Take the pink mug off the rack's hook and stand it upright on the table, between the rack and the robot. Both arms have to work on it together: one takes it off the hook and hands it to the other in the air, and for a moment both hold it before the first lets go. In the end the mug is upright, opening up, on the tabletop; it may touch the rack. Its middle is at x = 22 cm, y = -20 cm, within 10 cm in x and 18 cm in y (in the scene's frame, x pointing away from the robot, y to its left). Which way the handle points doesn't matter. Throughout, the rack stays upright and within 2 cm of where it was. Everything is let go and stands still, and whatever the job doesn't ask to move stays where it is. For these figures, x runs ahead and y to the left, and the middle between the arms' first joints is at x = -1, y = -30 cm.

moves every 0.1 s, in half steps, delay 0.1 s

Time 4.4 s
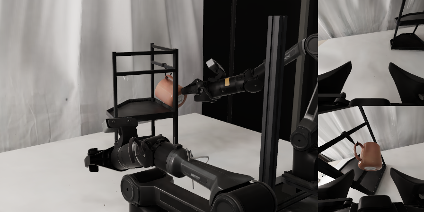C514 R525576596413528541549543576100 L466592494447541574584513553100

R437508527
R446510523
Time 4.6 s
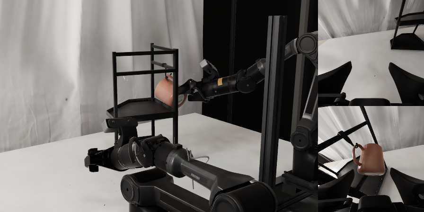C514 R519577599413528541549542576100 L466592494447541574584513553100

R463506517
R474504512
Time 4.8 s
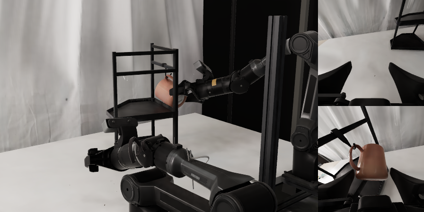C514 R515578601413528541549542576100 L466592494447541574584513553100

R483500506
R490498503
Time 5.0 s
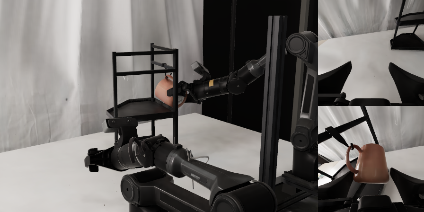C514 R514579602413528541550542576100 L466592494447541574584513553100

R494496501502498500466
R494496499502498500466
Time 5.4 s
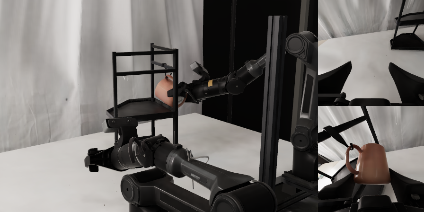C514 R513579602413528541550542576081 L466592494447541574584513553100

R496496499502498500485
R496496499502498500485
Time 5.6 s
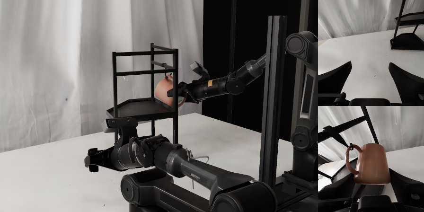C514 R513579602413528541550542576081 L466592494447541574584513553100

R496482499
R496468499
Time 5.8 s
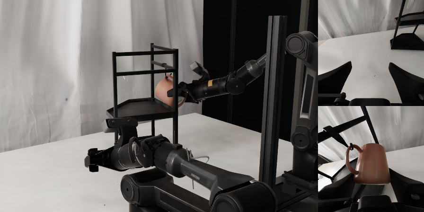C514 R513579602413528541550542576081 L466592494447541574584513553100

R498454500
R500442498
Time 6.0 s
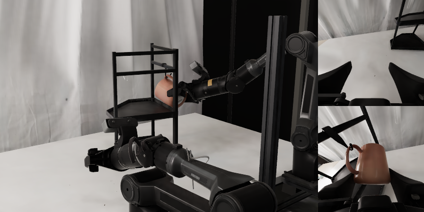C514 R513579602414530541551543575081 L466592494447541574584513553100

R500436500507498505490 L505492505501502494500
R502430502509498509490 L512486512500504488500
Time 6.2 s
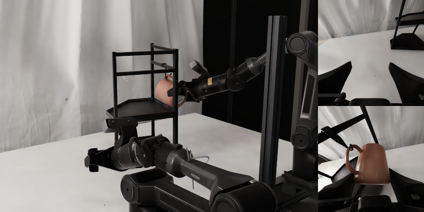C514 R514578601415533540552542575081 L466592494447541574584513553100

R505432505508498511490 L523474522499508478500
R511438506506498511490 L532462531500512470500
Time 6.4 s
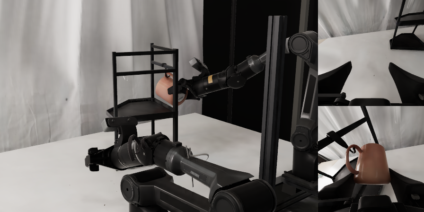C514 R514576602415533541552541575081 L467591495449543574585510552100

R521446509507498509490 L542454542499516464500
R529450510507498509490 L548450547498518459500
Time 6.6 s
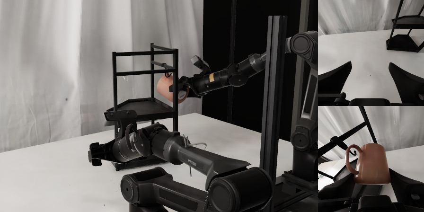C514 R515574602415533541552542575081 L469588497455547576587504549100

R548456503509494509490 L553450554496520457500
R564462489511492510490 L556450557496520455500
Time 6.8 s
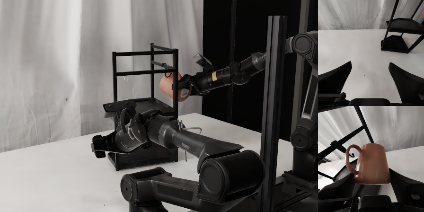C514 R519573604415532542553541574081 L472584501464552578589494545100

R547466485509492509490 L541466540497514467500
R543468468513488510490 L538470534496510471500
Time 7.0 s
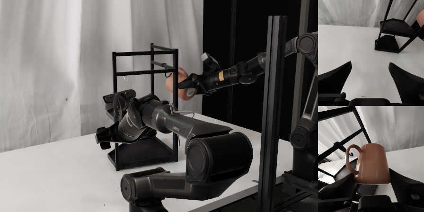C514 R524572604415531542552541575081 L476580505475556579591485540100

R547470452517486510490 L538472534496512473500
R559472442519484511490 L541468538496514471500
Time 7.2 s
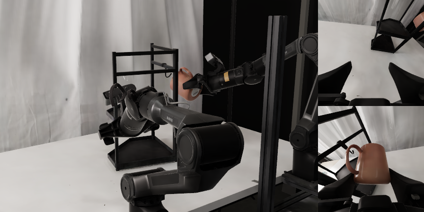C514 R528572602414530540550540577081 L478578508481559579590479537100

R554474431525482512490 L543466541496514471500
R547476424527478512490 L546466543494516471500
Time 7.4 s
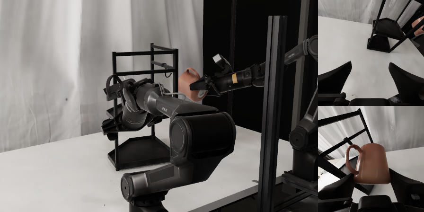C514 R534572598412527539547538580081 L481575511488561579590473535100

R542476417529476512490 L546468543494516471500
R529474438525482510490 L536476531495512477500
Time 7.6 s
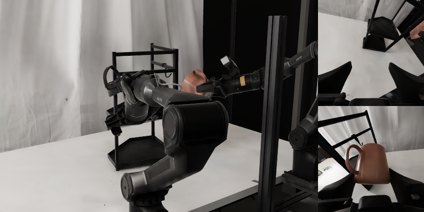C514 R538572592410524536542534584081 L484573514496563578589467531100

R520476432527480510490 L540474532495512477500
R517480426529478510490 L547472537494514475500
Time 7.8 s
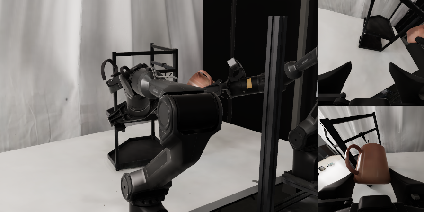C514 R541572587408521532538530588081 L487571517502564577588462529100

R518482418531478512490 L551468542494516473500
R509484412533474513490 L556466546492518469500
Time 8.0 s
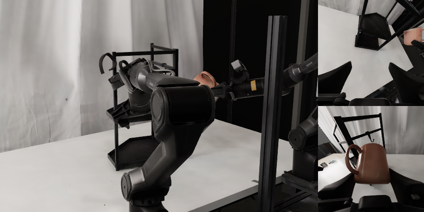C514 R543573581406517529533525591081 L490569520509565576587457526100

R501484409534474513490 L562462549493520467500
R497480425530478514490 L555468542494518473500
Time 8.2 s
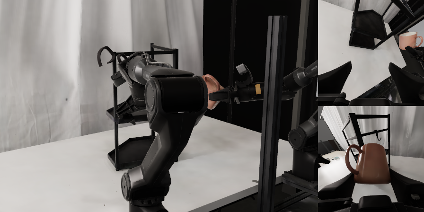C514 R544574574404515524526518595081 L494567523518565574584451524100

R487478425530476514490 L558468543492520473500
R479478424532474517490 L566466546490522470500
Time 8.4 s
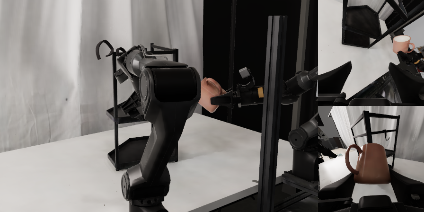C514 R544575568402512519520511597081 L498564527526565572581445521100

R481476439528480516490 L557470537492518473500
R479478447526482516490 L558470535492518473500
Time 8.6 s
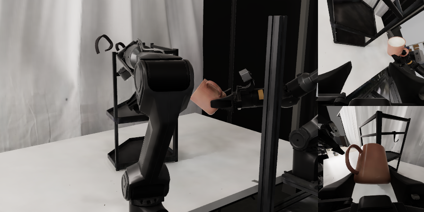C514 R542575562401508512512503599081 L502563531534565568578440518100

R476482454522484513490 L556474534492518475500
R477482464521486511490 L551474528493516479500
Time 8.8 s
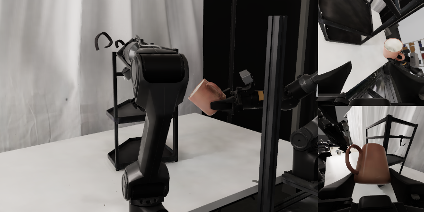C514 R540574557400505507507496600081 L505561534541564564575436516100

R478484471517488510490 L545478525495514481500
R479484475515488510490 L542480520494512483500
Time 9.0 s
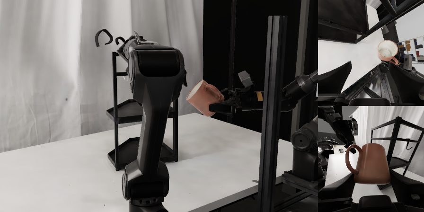C514 R539574554400504503502490599081 L509560537547563562572432515100

R479482477512490512490 L538482520494512483500
R484476482510490514490 L531486512496508487500
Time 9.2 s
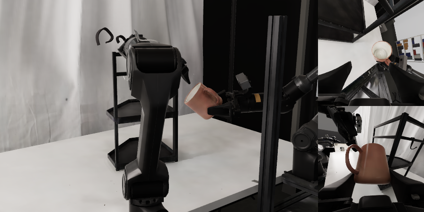C514 R537576553400505501500487599081 L511559539551562559570430514100

R486472484508492513490 L527488510495508489500
R488472484506492513490 L525488510497508490500
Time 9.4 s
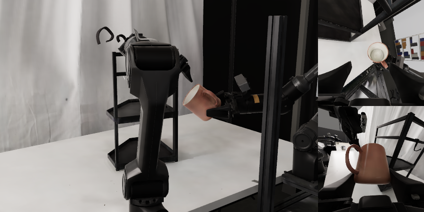C514 R536577552400505498498484599081 L513558540554561558568428514100

R486472484506492513490 L525488510497508490500
R486470486508492513490 L525488510497508490500
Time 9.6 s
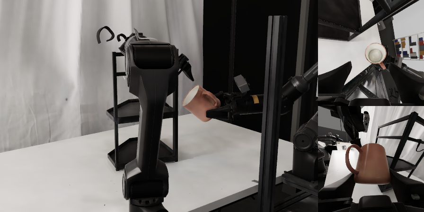C514 R536577551400505497496483598081 L514558541556561557567427513100

R487466490506494515490 L521490507497506492500
R487464490506494515490 L519490507497506492500
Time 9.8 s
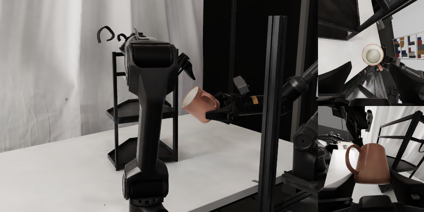C514 R535578550400506496495481598081 L516557541557560556566426513100

R487464490506494515490 L519490507497506492500
R489464492504494515490 L518490505499506494500
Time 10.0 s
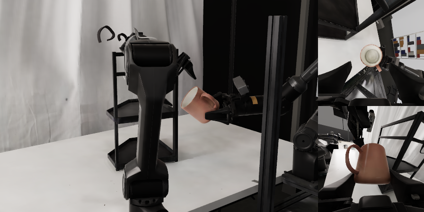C514 R534578549400505495494480598081 L516557542558560555565425513100

R491464495502496514490 L514492502499506494500
R492464497500498514490 L512494502499504496500
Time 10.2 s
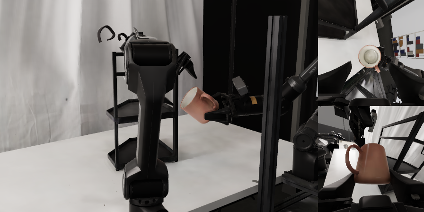C514 R534578549400505494493479598081 L517557542559559554564424513100

R494464497500498514490 L510494501
R494466497500498514490 L508494501
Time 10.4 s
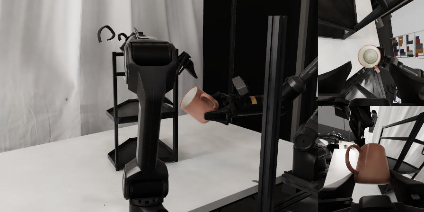C514 R534578549400505494493479598081 L517557542560559554564424513100

R494466497502498512490 L508494501
R494466497502498512490 L508494501
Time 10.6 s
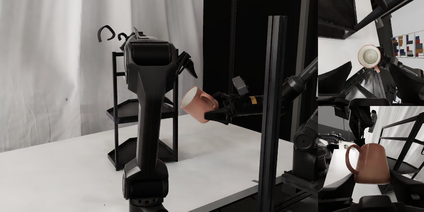C514 R534578549400505494493479598081 L517557542560559554564424512100

R494466497500498512490 L508494501
R494468497500498512490 L508496501
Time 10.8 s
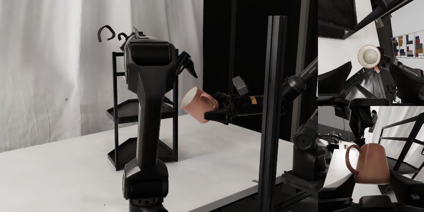C514 R534578549400505494493479598081 L517557542560559554564424512100

R494468497500498512490 L508496501
R494466499502498512490 L508496501
R494468499500498512490 L508496501
R494468499500498512490 L508496501
R494468497500498512490 L508496501
R494468497502498512490 L508496499
R494468499502498512490 L506496499
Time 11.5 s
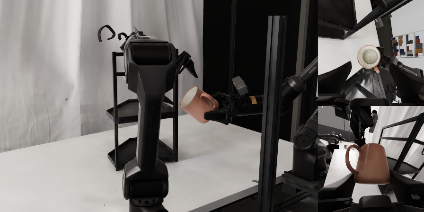C514 R534578549400504494493479598081 L518556542560559553564424512100

R496468499500498512490 L504498501
R496468499500498512490
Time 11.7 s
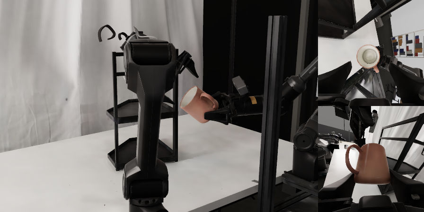C514 R534578549400504494493479597081 L518556542561559553564424512100

R494468497500498512490
R495468495500496512490 L507512507497496495500
R494468497500498512490 L512526514491492491500
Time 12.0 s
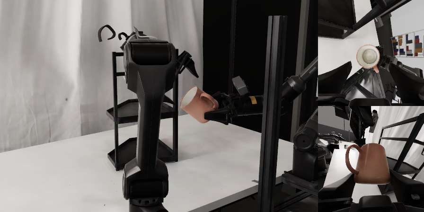C514 R534578549400504494493479597081 L518556542561559553563424512100

R494468499500498512490 L524542530490488488500
R494468497500498512490 L529550539489488490500
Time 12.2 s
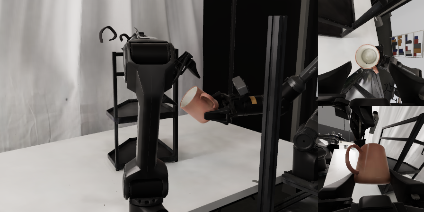C514 R534578549400504494493479597081 L520558543562559552561422514100

R496468499500498512490 L524540532493490493500
R496468499500498512490 L520534527496492497500
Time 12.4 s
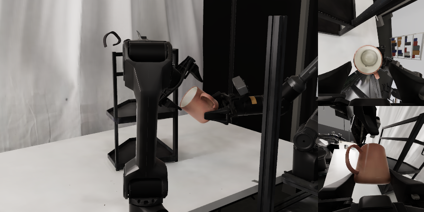C514 R534578549400504494493479597081 L523562546563559552559421518100

R494468497500498512490 L519530525498494498500
R495468495500496512490 L513526520
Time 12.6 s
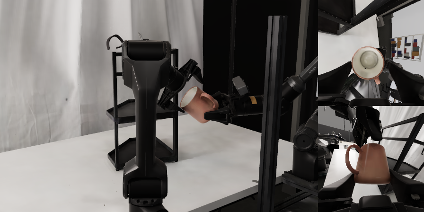C514 R534578549400504494493479597081 L525564548562558552558421520100

R494468497500498512490 L510522518
R496468497500498512490 L508520515
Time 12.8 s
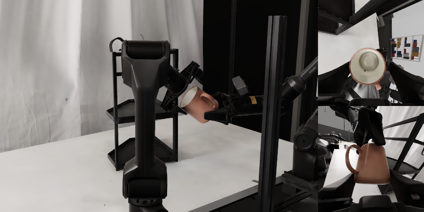C514 R534578549400504494493479597081 L526566550563558552557420521100

R494468497500498512490 L505516511502498502466
R496468499500498512490 L499510506502498502466
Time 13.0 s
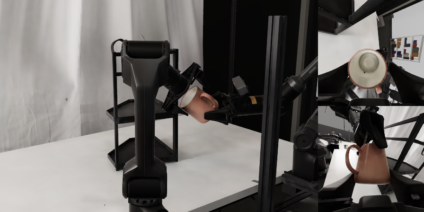C514 R534577549400504494493479598081 L527567551562559552557421521093

R494468497502496512490 L502504502502498500479
R495468495502496512490 L504500501502500500483
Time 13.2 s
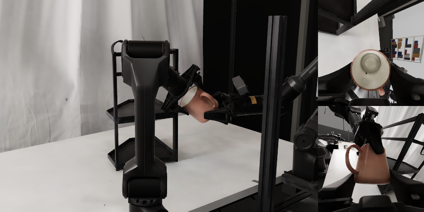C514 R534577549400504495494479598081 L526568551562559552557421522083

R495468493502496512490 L504500501502500500483
R495468493502496512490 L504500501502500500483
R495470493502496512490 L504492501501498504490
R495468495500496512490 L502482500503498507490
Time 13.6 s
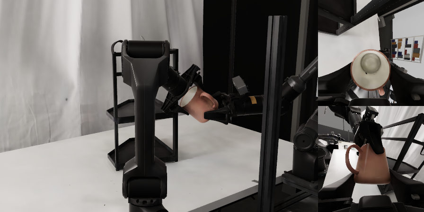C514 R534577549400504495494479598081 L527568551561559552558421522083

R495468495500496512490 L502474498503498508490
R495470495503496510490 L500470498505498511490
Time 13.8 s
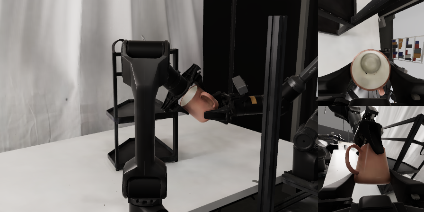C514 R534577549400503494494479598081 L527568551560560552559422522083

R495474495503496510490 L500474498505498509490
R495476495503496508490 L500478498505500505490
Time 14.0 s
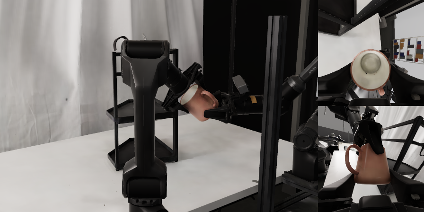C514 R533576549400502494494480598081 L527566551558562552560424523083

R497480495503498507490 L500482500
R497482495503498507490 L500484500
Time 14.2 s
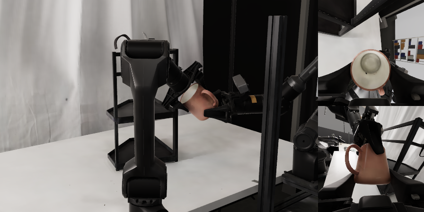C514 R533576549400501494494480598081 L527566551558563552561424524083

R497482495503498507490 L500484500
R497482495503498507490 L500484500
R497482495503498507490 L500484500
R497482495503498507490 L500484500
R497482495503496507490 L500486500
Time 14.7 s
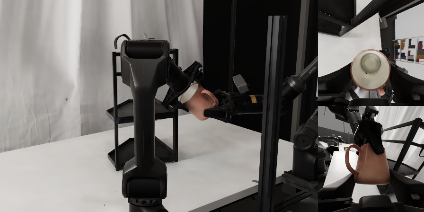C514 R533575549400501494494480598081 L527566551558563552561424523083

R497484495503496507490 L500486500
R497484495503496507490 L500488500
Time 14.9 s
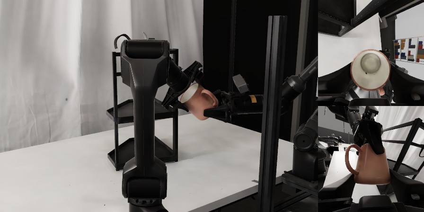C514 R533575549400501494494479598081 L527566551557563553561424523083

R497484493503496507490 L500488500
R497484493503496507490 L500488500
R497484493503496507490 L500488500
R497484493503496505490 L500488500
R497484493503496505490 L502488500
R497484493501496504490 L502490500
R497486493501496504490 L502492500
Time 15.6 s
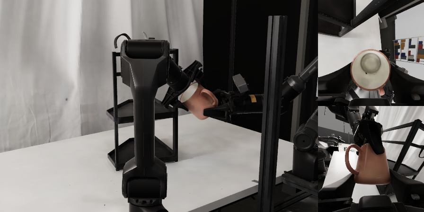C514 R533575549400501494494479598081 L526565551557563553562425523083

R499488494 L502492500
R499488494 L502494500
R499488494 L502494500
R499488494 L502494498
R499488494 L502494500
R499488494 L502494500
R499488494 L502494498
R499488494 L502494498
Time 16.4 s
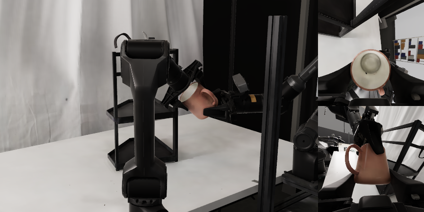C514 R533575549400500494494479598081 L526565551557563553562425523083

R499488494 L502494498
R499490494 L502496498
